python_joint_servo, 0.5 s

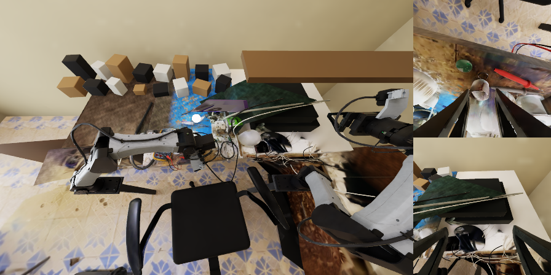R joints -42 39 65 -67 -35 -26, 189 -533 316, 84 1 -54, 1 -100 0, 98. L joints -76 141 122 -66 -15 85, 164 20 34, 27 -2 -96, -33 94 -11, 41. Camera -68 -34 657, 45 -2 -89, -1 -100 1
right.servo_j([-0.734, 0.681, 1.142, -1.174, -0.605, -0.462])
right.gripper.move(0.098)
left.servo_j([-1.320, 2.457, 2.122, -1.149, -0.257, 1.483])
left.gripper.move(0.041)

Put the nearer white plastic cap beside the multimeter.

left.servo_j([-1.309, 2.492, 2.150, -1.139, -0.257, 1.486])
left.gripper.move(0.042)
